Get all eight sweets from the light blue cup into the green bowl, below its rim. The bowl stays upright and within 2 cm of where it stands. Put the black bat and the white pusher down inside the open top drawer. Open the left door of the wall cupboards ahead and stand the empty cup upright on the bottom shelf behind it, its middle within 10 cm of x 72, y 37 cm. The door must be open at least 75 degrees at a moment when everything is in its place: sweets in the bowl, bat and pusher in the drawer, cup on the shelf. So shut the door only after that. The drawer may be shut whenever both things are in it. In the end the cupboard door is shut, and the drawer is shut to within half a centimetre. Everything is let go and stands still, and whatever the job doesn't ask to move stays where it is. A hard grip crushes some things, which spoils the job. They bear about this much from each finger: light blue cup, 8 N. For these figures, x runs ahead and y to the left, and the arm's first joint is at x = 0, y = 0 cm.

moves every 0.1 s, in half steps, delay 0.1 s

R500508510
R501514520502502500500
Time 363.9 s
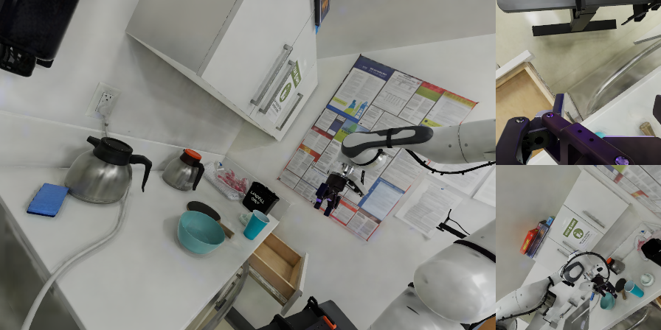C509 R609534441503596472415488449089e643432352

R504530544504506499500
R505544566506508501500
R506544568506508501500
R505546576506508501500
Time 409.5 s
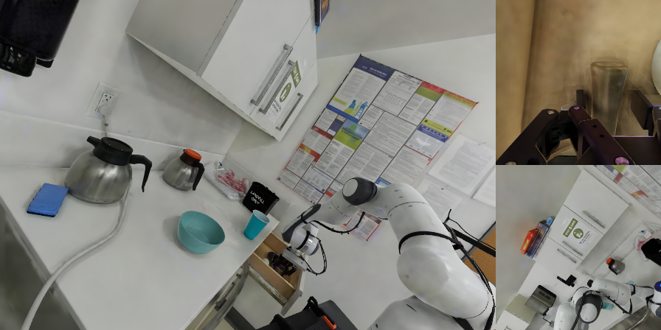C509 R639648494500600500403500523052e631493424

R504498497
R504486497
R503472495
R505432495
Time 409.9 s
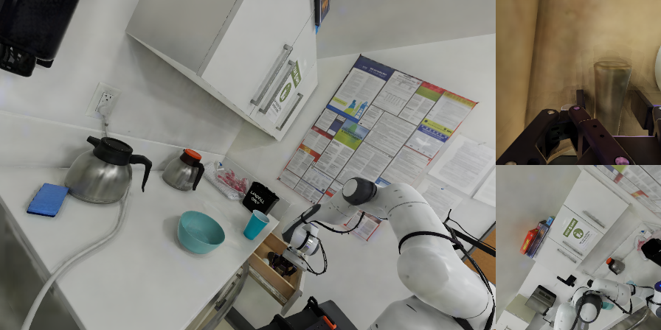C509 R639648494501600500403501523052e631492424

R507396493
R510356488
R510332478
R515322469494496503500
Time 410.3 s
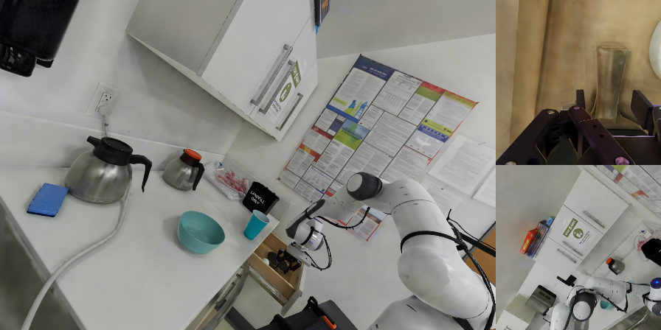C509 R641637496502600502403501524052e631485421

R522320462494492503500
R551346457496478503500
R581374453499464504500
R598422455501456504460
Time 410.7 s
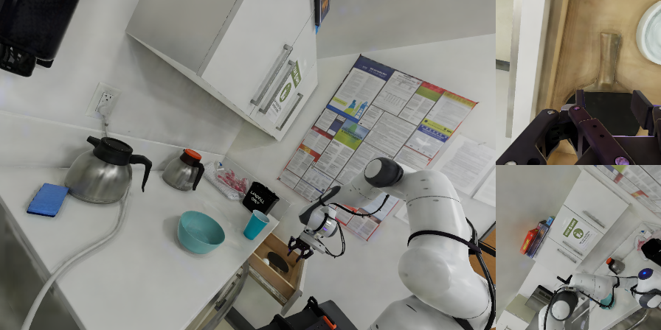C509 R646614496502600504402501520052e633468413

R604460457501454504460
R590484466503458504460
R581496478505456505462
R577498487507454505472
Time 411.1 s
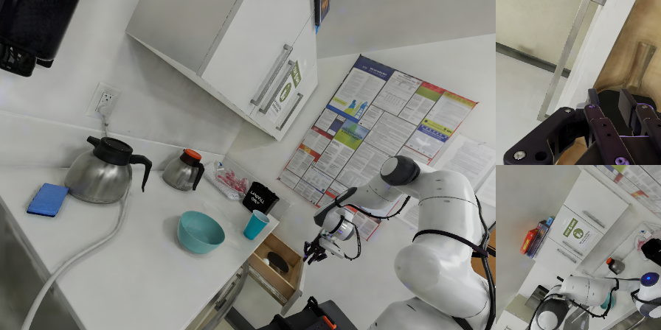C509 R663609491501600505400500502023e642462409

R572496492509458503482
R576498493509456503493
R580502494511454502500
R572504496511458502500
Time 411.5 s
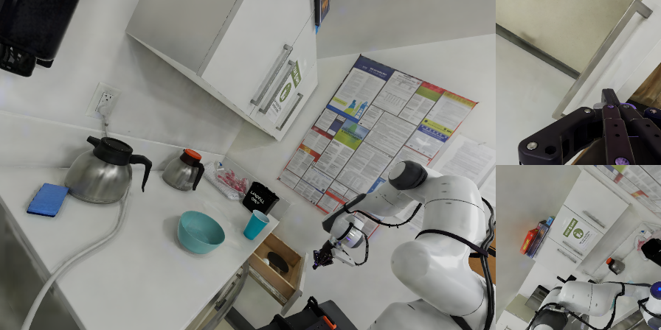C509 R675610489498600507401500484000e651462408

R571522498513456504500
R569538500513450506500
R550536506511460506500
R539554512514460508500
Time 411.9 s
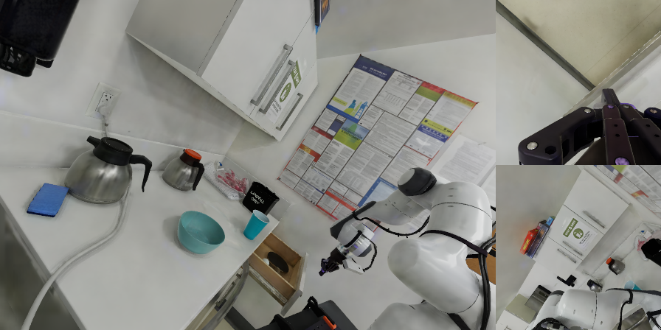C509 R686613486495599511406499465000e661464407

R526570520517458507500
R516568522517462507500
R512580522518464509500
R510586525518464511500
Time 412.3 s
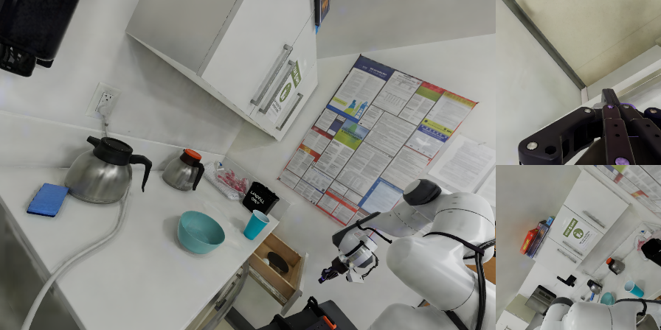C509 R690622485489598515414498450000e672471407

R507588527520464511500
R500592533520464511500
R492594536522464510500
R488576539520470509500
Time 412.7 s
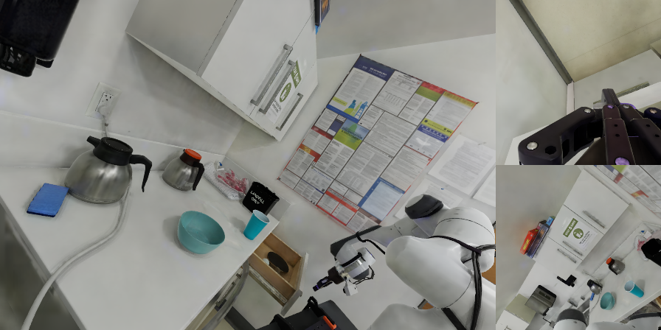C509 R689635484482597518423497436000e683482407

R474552547517478507500
R461530554513484506500
R447510558511488502500
R443498559510492500500
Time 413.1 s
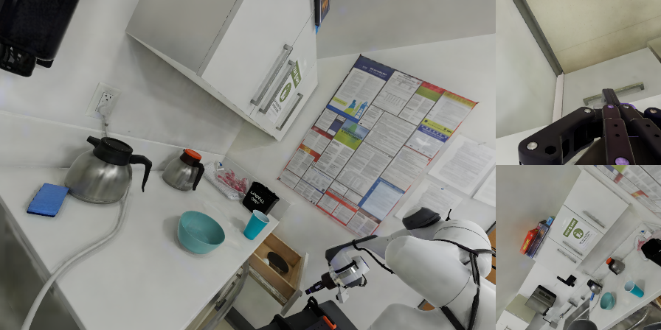C509 R684645487476595521429497430000e688492408

R433494558508494499500
R425494558506496499500
R436494552
R424494556
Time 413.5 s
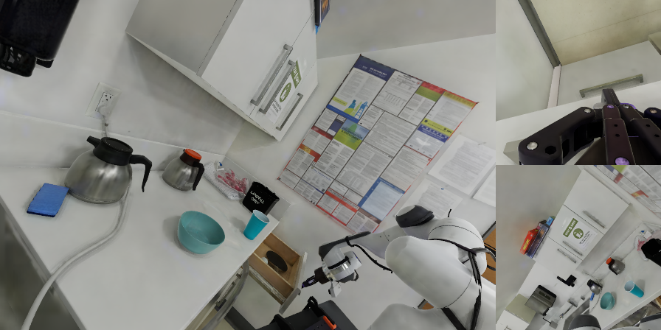C509 R675645492476594522431499428000e684494412

R417494559
R417494559
R411494562
R408494565
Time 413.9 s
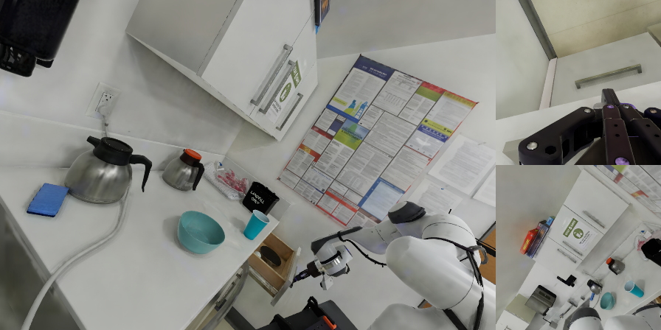C509 R664645497475594522432499427000e677495416

R411494562
R409494562
R408494565
R413494562
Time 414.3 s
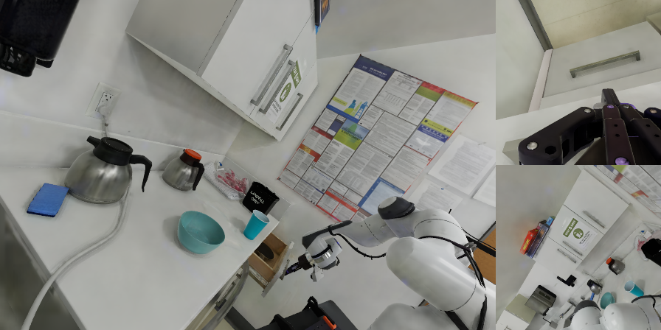C509 R651645503476595522432499427000e669496420

R409494562
R408494565
R411494562
R409494562
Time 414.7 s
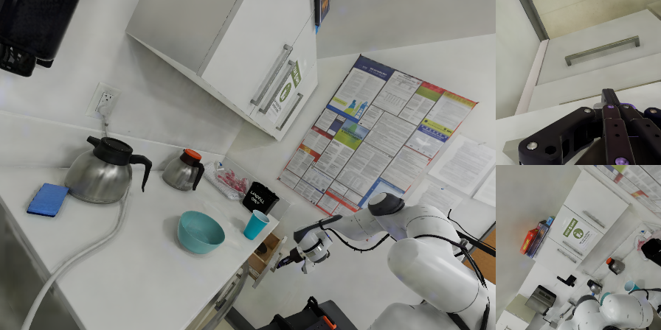C509 R641645507476595522432500427000e662497423

R411494562
R423494558
R432494552
R441494549
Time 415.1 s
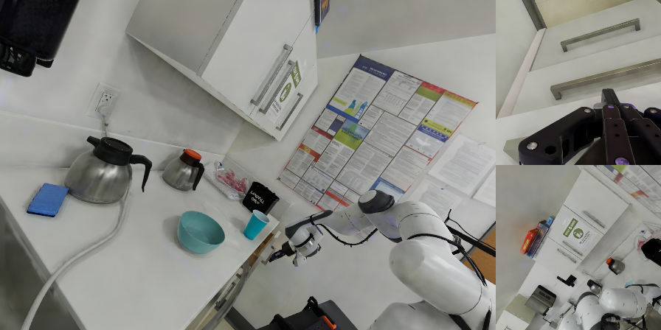C509 R627645513477594523432501427000e652500425

R457494542
R462494539
R467494534
R471494531
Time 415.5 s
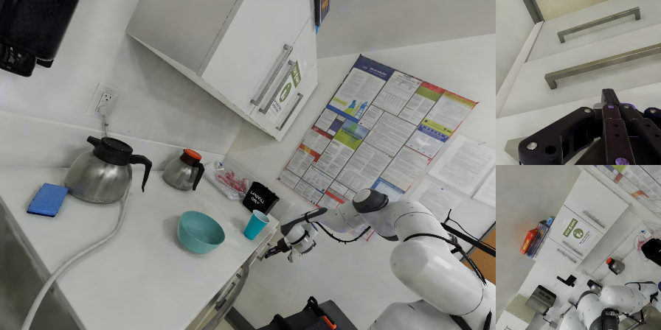C509 R621645516477594523432501427000e648502426

R471494531
R471494529
R471492529
R471492529
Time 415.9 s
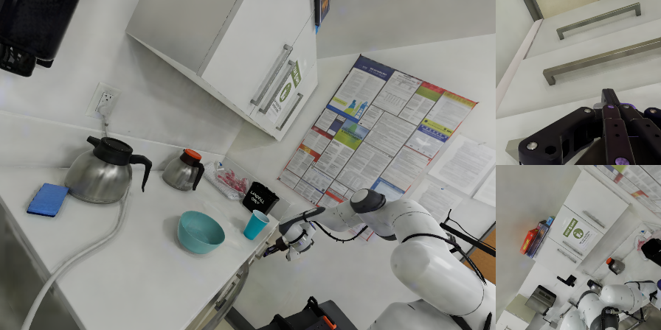C509 R619645518477594523431501427000e646503426

R470492528
R476492526
R480492524
R485492521
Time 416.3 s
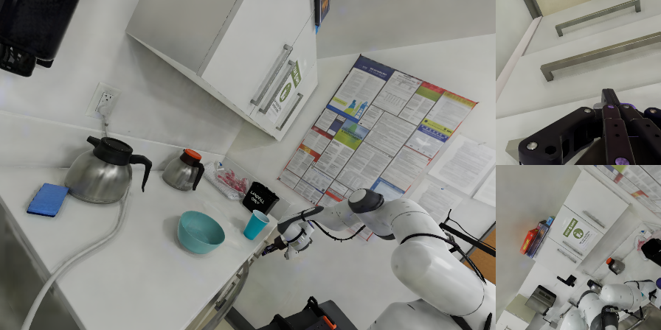C509 R617645519477594523432501427000e644504426

R487492520
R489492520
R489492518
R491492516
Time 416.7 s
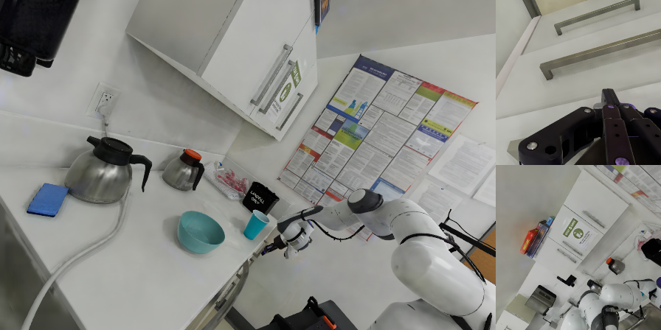C509 R616645520476594523431500427000e644504426

R490492514
R490492512
R490492512
R488492510
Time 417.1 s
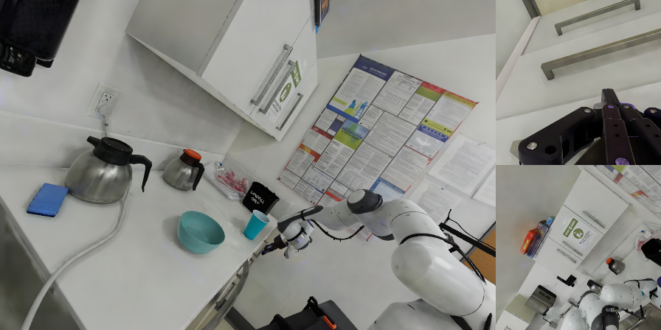C509 R617645520476594523431500427000e644504426

R488492510
R498492500
R507492491
R527492469
R548490447
R560490435
R556460403500496498500
R540430381497496496500
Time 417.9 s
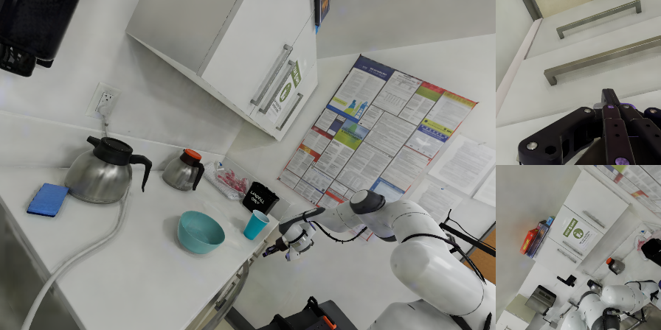C509 R621646518476594524430500429000e647502426

R504394371495494493500
R493404392495492493500
R477390392492494491500
R471384389492496489500
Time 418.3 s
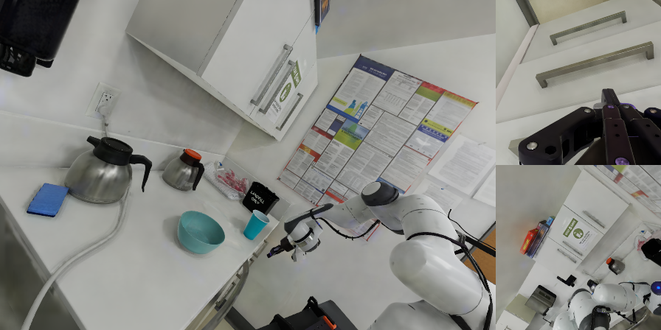C509 R620636508476595522431500427000e648490423

R465376380490498488500
R484404395492500489500
R485400393490500488500
R488396386488500488500
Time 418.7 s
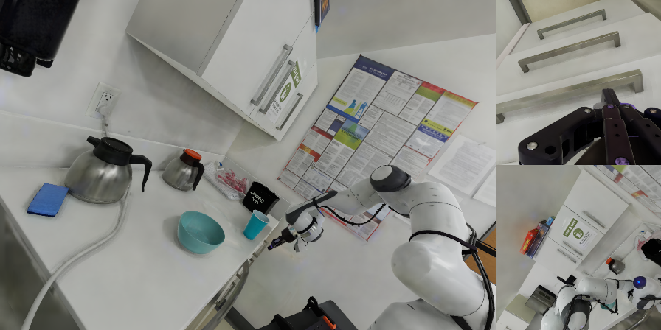C509 R611622499479596520432500426000e641474417

R481384379487500486500
R474372373487500486500
R490400394490500490500
R491398392490500490500
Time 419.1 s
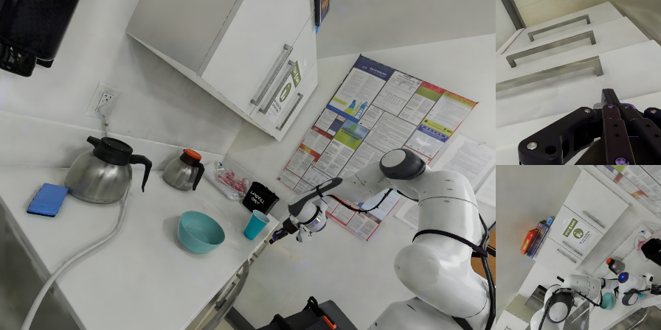C509 R603607489483597516433501426000e633461407

R493398390488500490500
R486390385488500488500
R474378383490498488500
R469372382492498489500
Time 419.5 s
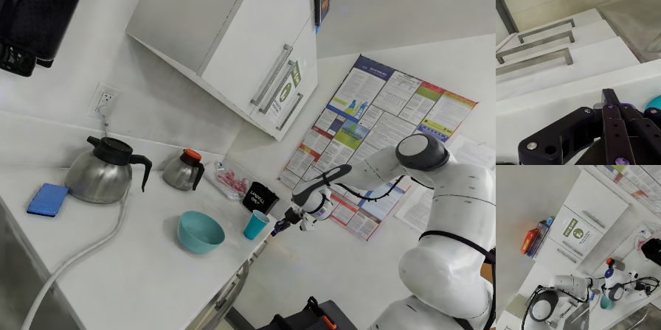C509 R595593480485598512433499425000e628449394

R470372383494498491500
R473374389496500490500
R474378395497500492500
R471382402499500494500
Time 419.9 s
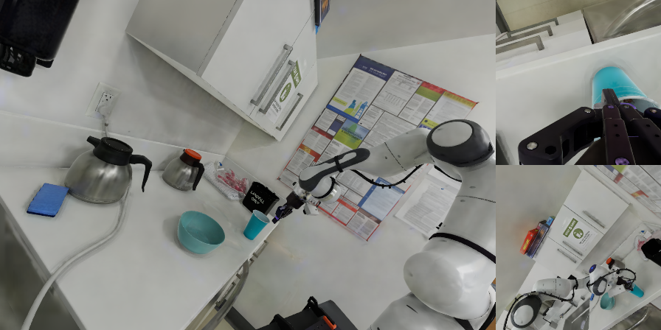C509 R583574468487599510434499425000e628439377

R468386408
R465388413501498496500
R462392419504498497500
R459394426506498499540
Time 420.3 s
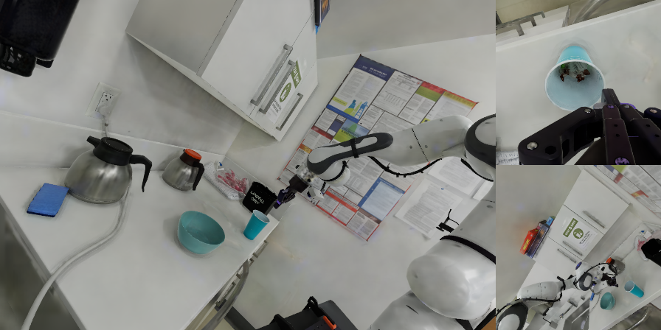C509 R571555458485598510435498424000e631434362

R456394435506500499540
R453396441506500501540
R450396446506500501537
R449396450507500503527
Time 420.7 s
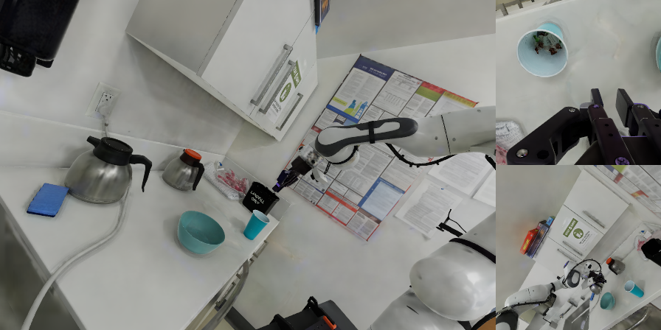C509 R558536450482597513436499423027e634432351

R447398452507500503517
R446398457509500507508
R444398461510498508500
R443398465511496514500
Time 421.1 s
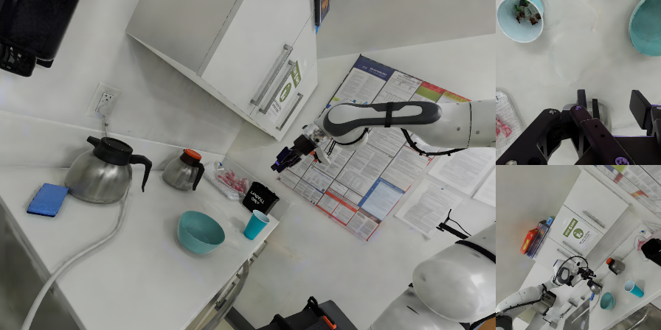C509 R544518443476595518438499422050e637432344

R444398469513492518500
R445396475516490524500
R446396481521486527500
R448398491524482532500
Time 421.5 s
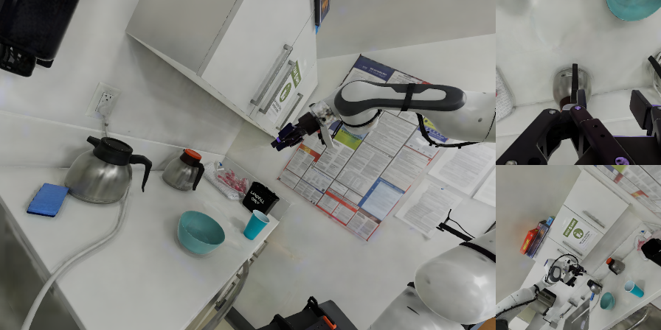C509 R531499438464590523442497419050e639432340

R451404498528480534500
R456410504529478536500
R459412507531478535500
R448426517528480532500
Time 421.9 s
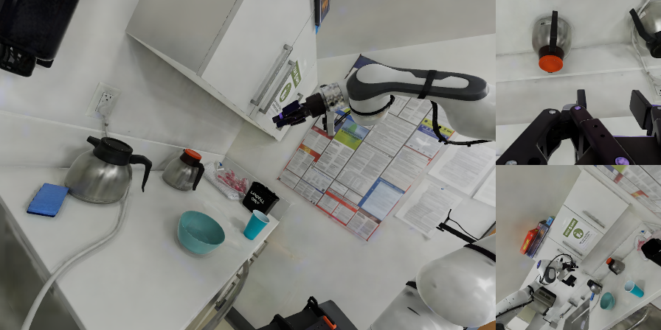C509 R519481435443578528451495413050e642432337

R438436527525484526500
R434466540519490515500
R434494550514494508500
R439514557508498501500
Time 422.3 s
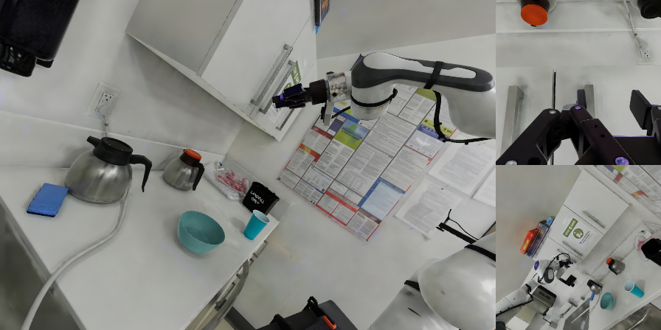C509 R509469434431566530458497409050e643432339

R457522554508498499500
R466520551508500497500
R473518545508500497500
R478516538508500497500
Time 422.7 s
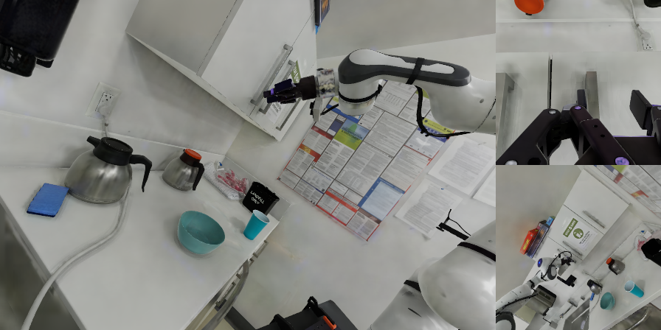C509 R500469438429564529460496409050e636432346

R484518537510500496500
R490520534509502494500
R494520534509502494500
R494520534507502495500
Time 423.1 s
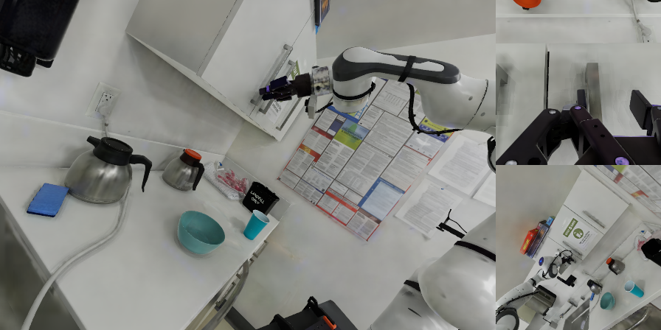C509 R496468440428564528460496408050e632432349

R496518535507504495500
R498520535507504495500
R501520530505504495500
R507520527506504497500
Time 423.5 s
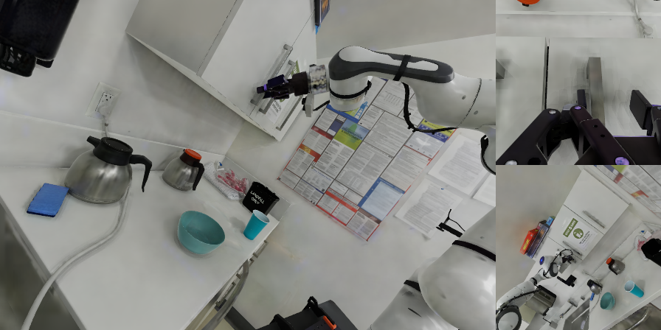C509 R493468441428564528461497408050e631433351

R511520527505504495500
R512520524505504495500
R514520524505504495500
R514522524505504495500
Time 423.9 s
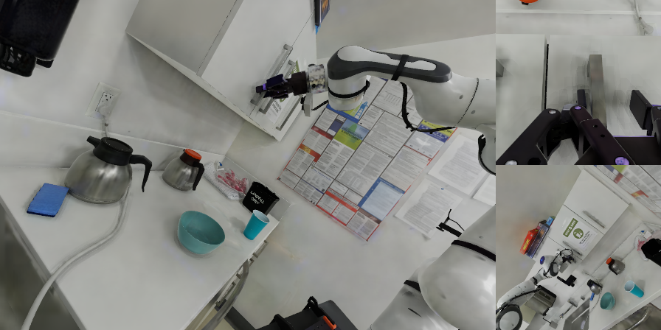C509 R492468442428564528461497408050e630433351

R514520522506504497500
R513516516504504497500
R510510508
R508506499
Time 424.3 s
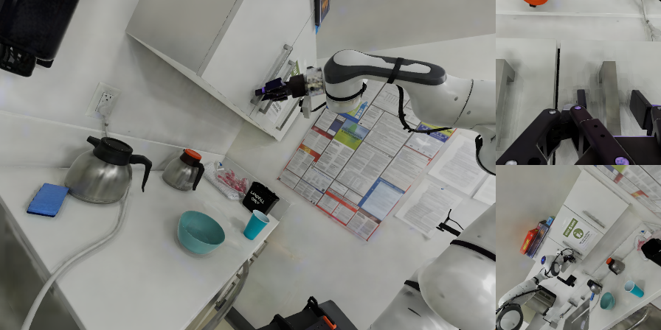C509 R493470445430564531460500408050e629433352

R505500495
R505500495
R505498495
R506498497
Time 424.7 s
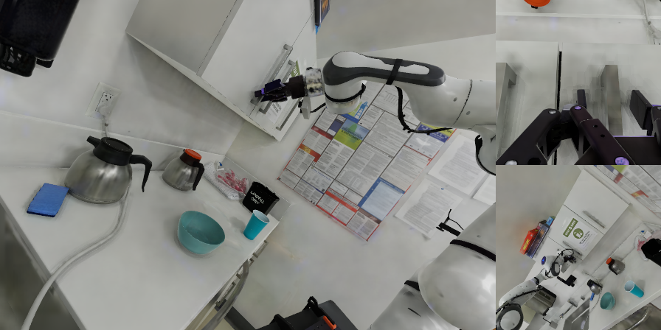C509 R493471445430564531459500409050e629433352

R506498497
R506498497
R504498497
hold
hold
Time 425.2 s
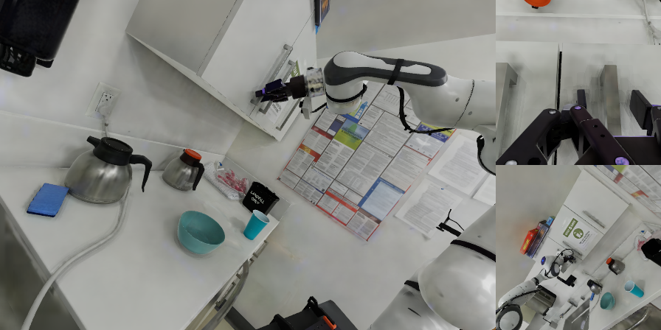C509 R494471445430564531459500409050e630433352

hold
hold
R498502500500500500460
R498502500500500500460
R504502497500502500460
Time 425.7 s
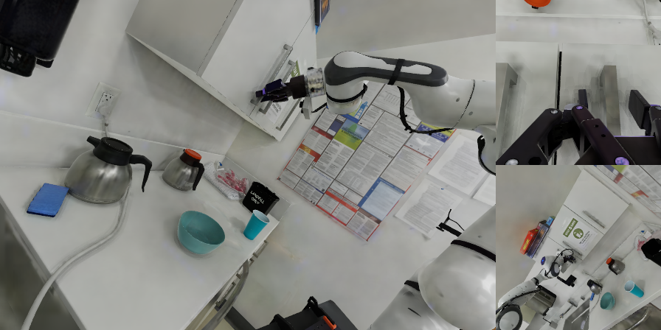C509 R494471445430564531459500409042e630433351

R509500494500506500463
R527500483500514500473
R542498474500520500484
R565498462502528500487
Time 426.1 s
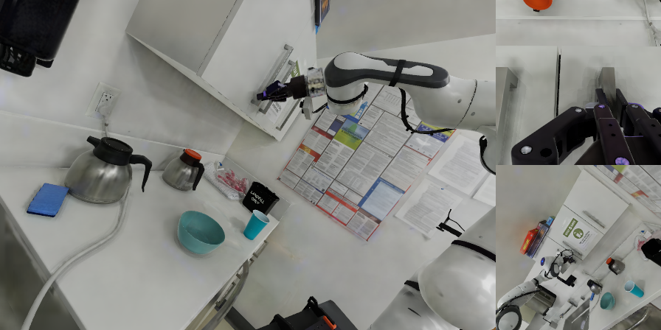C509 R495471444432565533456500410013e631433350

R579498450500534502487
R569498453500530502487
R572498445500532502490
R573498439502534502490
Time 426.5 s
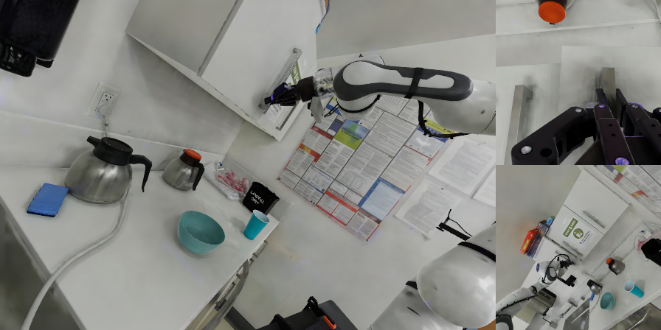C509 R504471438438565543443500418013e637432341

R567498440502532502490
R569496431502534502490
R568496425500536502490
R563496428500534500490
